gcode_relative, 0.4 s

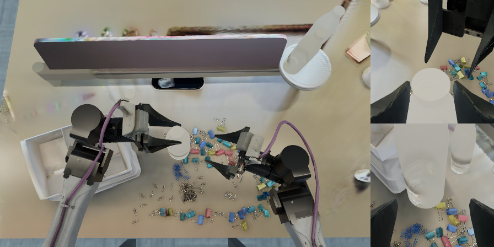R 418 -86 315, 39 91 -13, 92 -40 -3, 70. L 447 13 382, 2 -100 0, -100 -2 6, 40. Camera 316 -3 1002, 24 -1 -97, 0 -100 1

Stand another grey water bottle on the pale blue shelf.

T1 G91 G1 X-4.4 Y3.8 Z0.9 A-0.3 B0.3 C1.2 S68.8
T2 G91 G1 X-3.8 Y-9.2 Z-2.3 A0.0 B0.0 C-0.5 S23.8
